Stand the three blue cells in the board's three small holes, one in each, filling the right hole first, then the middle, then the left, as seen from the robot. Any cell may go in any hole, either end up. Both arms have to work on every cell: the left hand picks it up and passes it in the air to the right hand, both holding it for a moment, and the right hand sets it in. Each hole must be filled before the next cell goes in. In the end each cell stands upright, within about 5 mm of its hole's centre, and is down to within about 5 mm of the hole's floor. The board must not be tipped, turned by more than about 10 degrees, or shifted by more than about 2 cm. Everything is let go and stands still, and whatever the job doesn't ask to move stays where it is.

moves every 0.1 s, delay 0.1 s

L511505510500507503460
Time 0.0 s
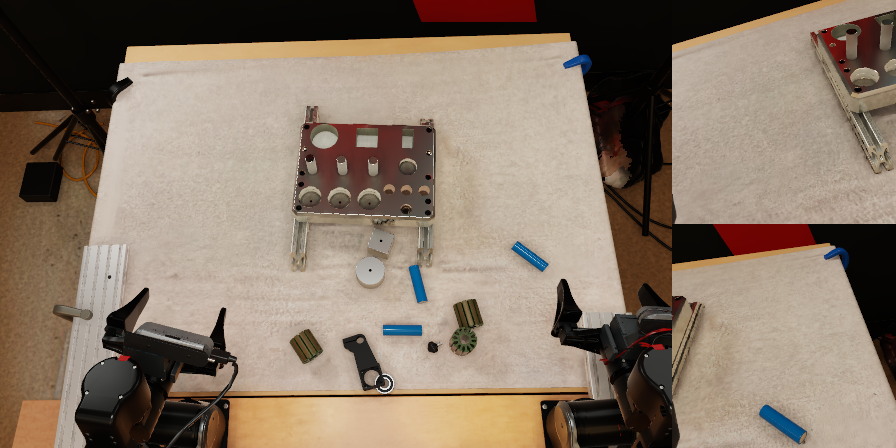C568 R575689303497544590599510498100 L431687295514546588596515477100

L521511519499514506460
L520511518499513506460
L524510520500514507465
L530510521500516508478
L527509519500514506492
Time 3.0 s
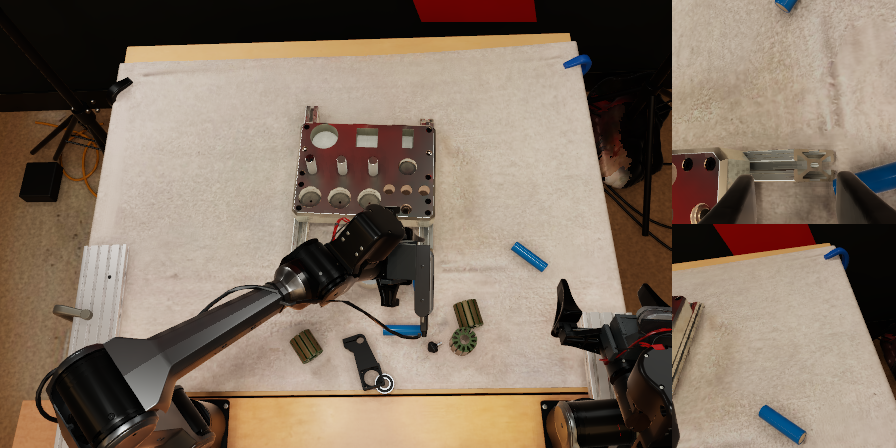C568 R575689303497544590599510498100 L514715323557577530495540408033

L541512506498518507500
L537511505498516506500
L537511505498517506500
L539512505498518507500
L537511505498517506500
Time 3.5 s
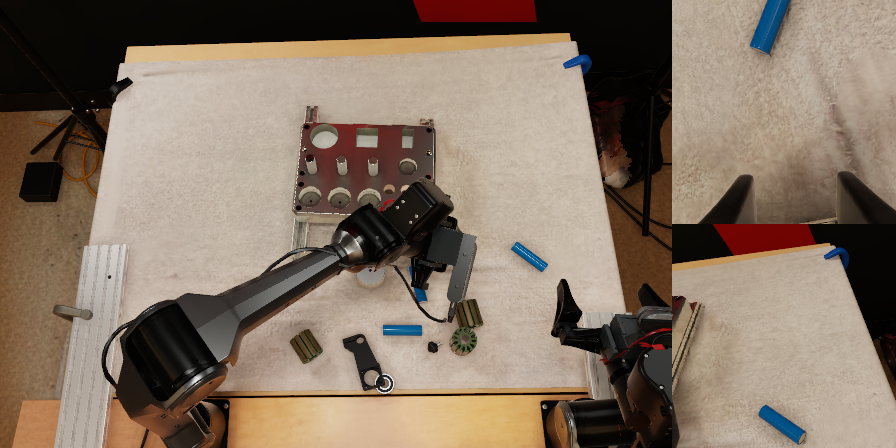C568 R575689303497544590599510498100 L531721328553583516469536412033

L538512504498517506500
L537512504498517506500
L535511503498516506500
L522508499498511504500
L518506498498510503500
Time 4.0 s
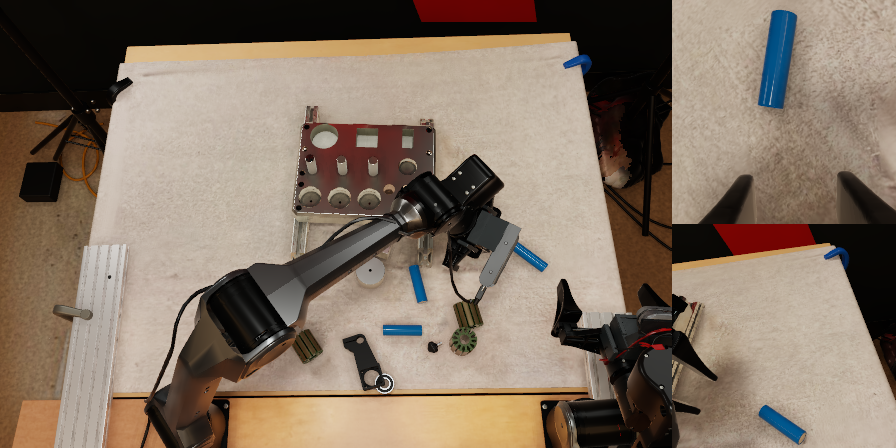C568 R575689303497544590599510498100 L545726332547588504450531419033

L518505499498509503500
L519504500498509502500
L516504498498508502500
L514504497498507502500
L512503497498506501500
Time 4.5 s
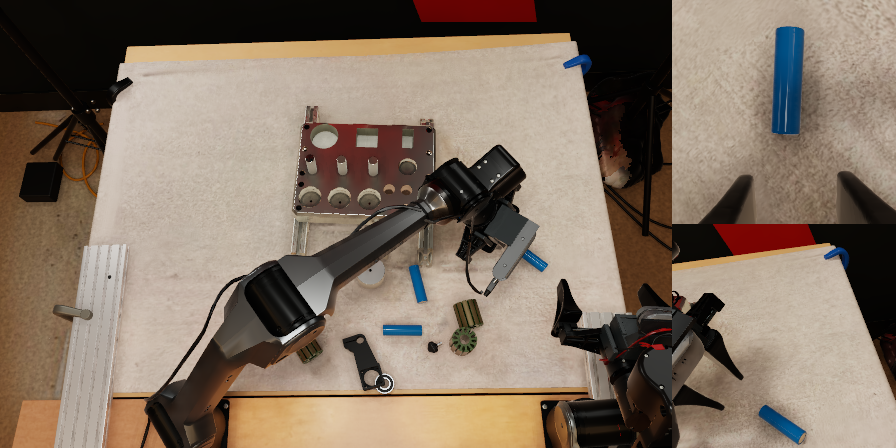C568 R575689303497544590599510498100 L550728334544590500442528424033

L511502496498506501500
L511502497498505501500
L511502497498505501500
L509501496498505501500
L506501495498504500500
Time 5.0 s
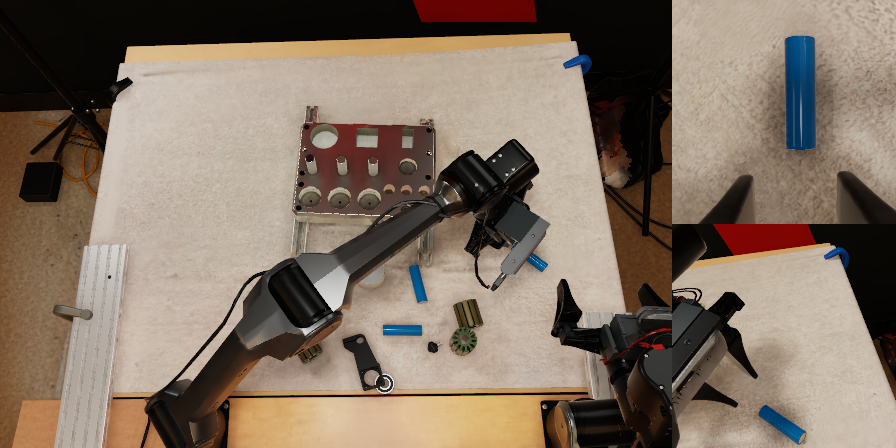C568 R575689303497544590599510498100 L554730335541591497437526427033

L504500494498503499500
L504499494
L504499495
L504499495
L503499496
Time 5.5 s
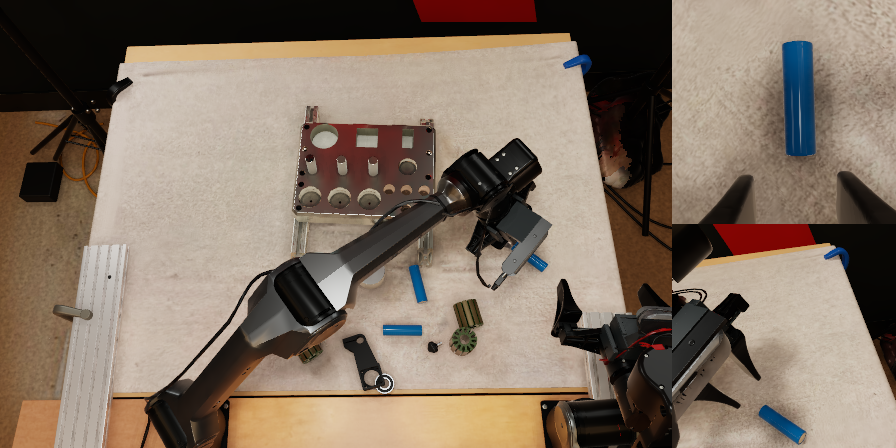C568 R575689303497544590599510498100 L555730334541591495436526428033

L502499497
hold
hold
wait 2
L507509496
L513517492
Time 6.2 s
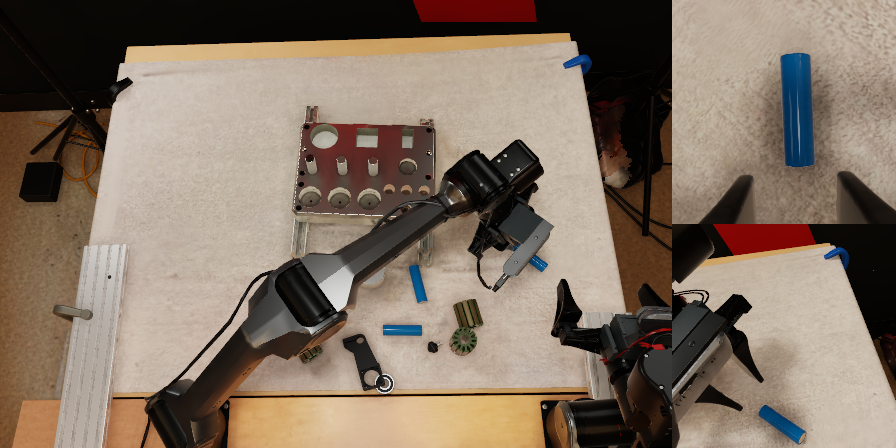C568 R575689303497544590599510498100 L555730334542591494435525428033

L513517491
L512518495
L509516500
L507514503
L506513504
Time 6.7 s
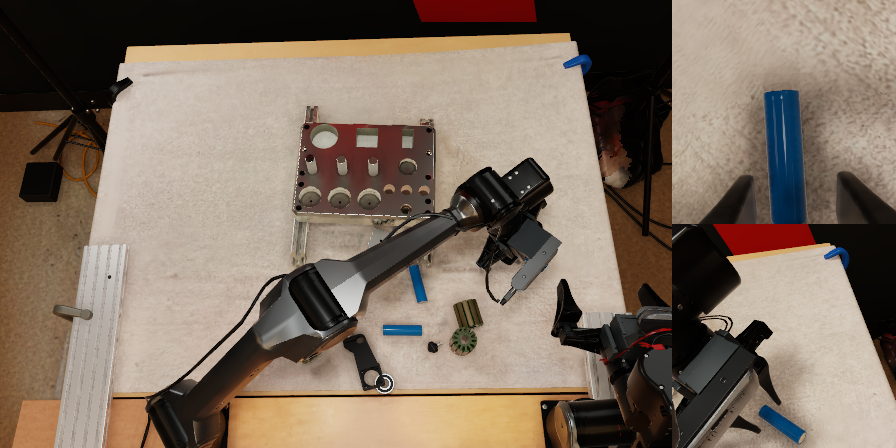C568 R575689303497544590599510498100 L560738330541591492434524429033

L505510504501497500500
L505508505501497500500
L505507504
L505507503
L504505503
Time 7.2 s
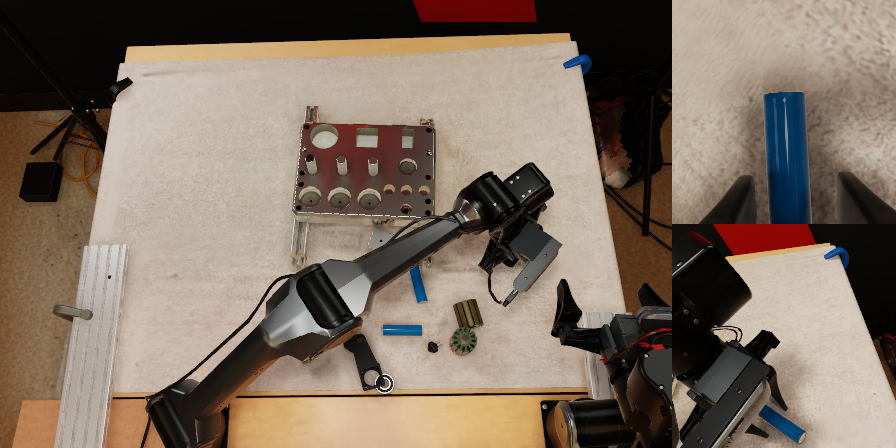C568 R575689303497544590599510498100 L561742330541591493434524429033

L503504504
L502503504
L502503504
L501503504
L501503503
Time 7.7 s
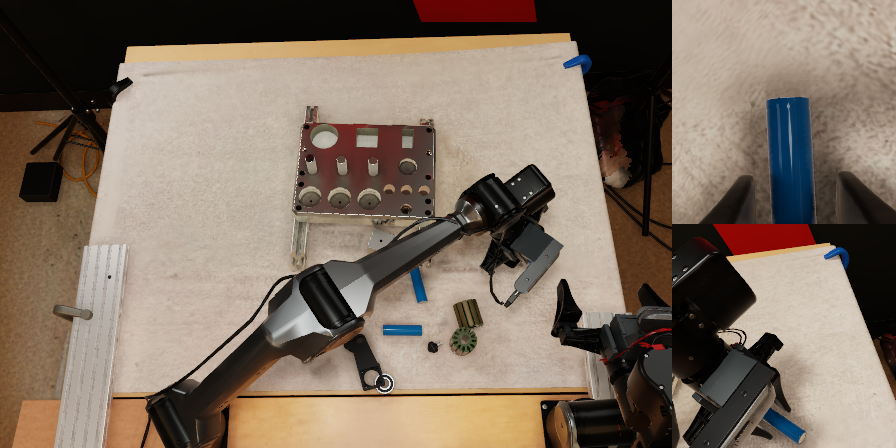C568 R575689303497544590599510498100 L562742330542591493434524429033

L500503503
L500503503
L500503503
L500503502
L499503502
L499503501
